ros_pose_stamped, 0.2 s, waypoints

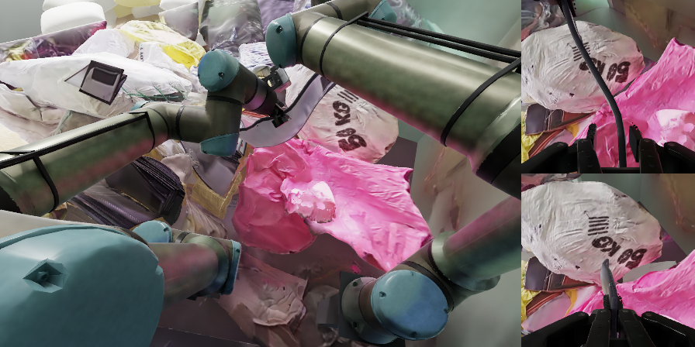R 588 -71 440, 41 -17 -90, -66 -74 -16, 6. L 449 45 371, 54 -36 -76, -78 -55 -29, 40. Camera -89 -19 867, 52 14 -84, 21 -98 -3
right_pose: {position: {x: 0.5875, y: -0.0712, z: 0.4405}, orientation: {x: 0.904, y: -0.363, z: 0.226, w: 0.001}}
right_gripper: {position: 0.0062}
left_pose: {position: {x: 0.4487, y: 0.0445, z: 0.3712}, orientation: {x: 0.809, y: -0.474, z: 0.346, w: 0.021}}
left_gripper: {position: 0.0403}

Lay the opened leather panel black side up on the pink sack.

right_pose: {position: {x: 0.5877, y: -0.0713, z: 0.4407}, orientation: {x: 0.904, y: -0.363, z: 0.225, w: 0.001}}
right_gripper: {position: 0.0000}
left_gripper: {position: 0.0358}
